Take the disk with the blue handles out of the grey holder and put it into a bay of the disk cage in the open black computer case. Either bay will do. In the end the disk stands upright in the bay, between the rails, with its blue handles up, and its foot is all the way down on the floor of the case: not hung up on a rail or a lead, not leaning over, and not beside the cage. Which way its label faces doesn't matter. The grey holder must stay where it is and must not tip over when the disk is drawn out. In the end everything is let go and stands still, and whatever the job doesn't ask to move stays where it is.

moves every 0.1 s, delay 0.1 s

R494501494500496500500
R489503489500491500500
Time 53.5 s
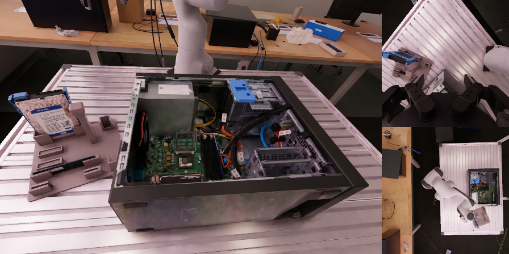C546 R452532376499600501564500577085e531452464

R478506477500483500500
R469510468501476499500
R458515457502468498500
R449519449503463498500
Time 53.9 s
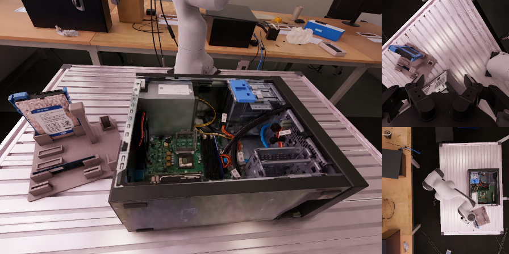C546 R446532370497600498548503588085e525449459

R444524444503459498500
R441527441504458498500
R442532442504457499500
R442535442504457499500
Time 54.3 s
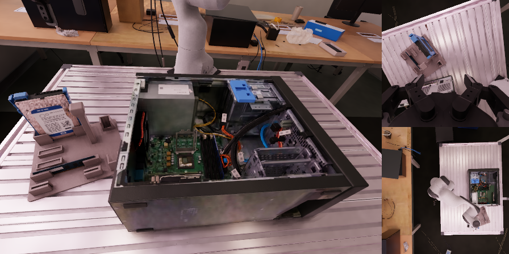C546 R432537355499600498509502600085e510444445

R447542447503458499500
R452547450503459499500
R463548460502467499500
R473547469501474498500
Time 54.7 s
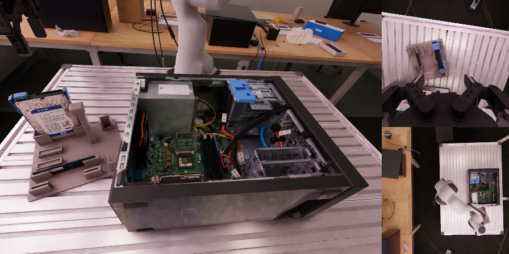C546 R418550341499600500466500594085e496445426

R483538480501484498500
R489529487500491499500
R493517492500495499500
R496508494500497499500
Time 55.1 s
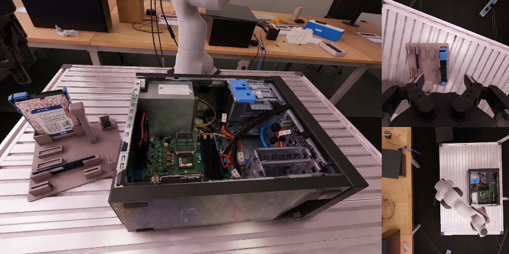C546 R415558338500600501457499590085e491447419

R497504495
R497503495
R498504496
R499505496
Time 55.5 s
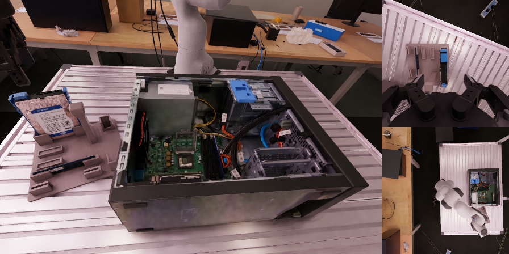C546 R415558338500600500457500590085e490448418

R499505497
R499504498
R499503498
hold
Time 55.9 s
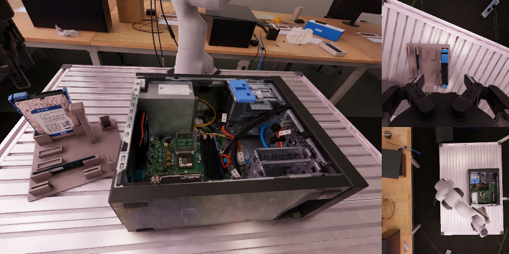C546 R414559337500600500456500590085e489448417

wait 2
R501498501
R501499501
R501499502
R501499502
R501499502
R502499501
R502499501
R502499501
R502499501
R502499501
R502499501
R502499501
R502499501
R501505501500500500460
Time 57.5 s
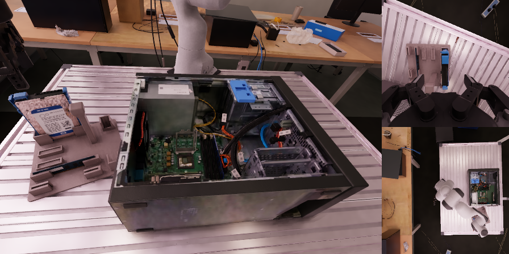C546 R414560337501600501456500590085e489448416

R501511501499500500460
R500521501499499500461
R499531500499499501471
R497534498499499501480
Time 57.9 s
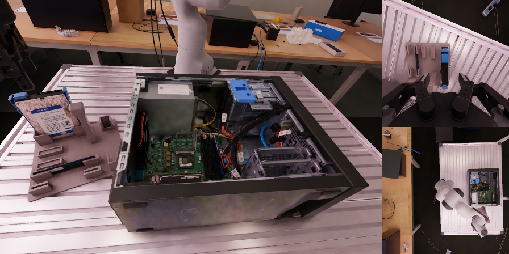C546 R415562338502600501456500590054e489449416

R495535497499499502489
R494529496
R494522495
R495515495
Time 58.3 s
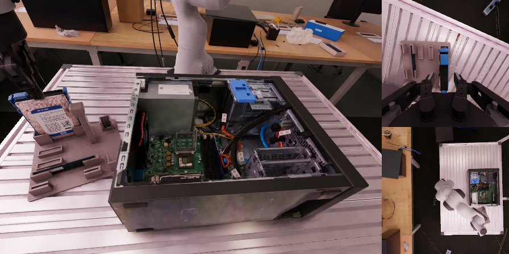C546 R415569338501600502455499589043e487450413

R495510495
R495508496
R496507496
R496507496
R496507496
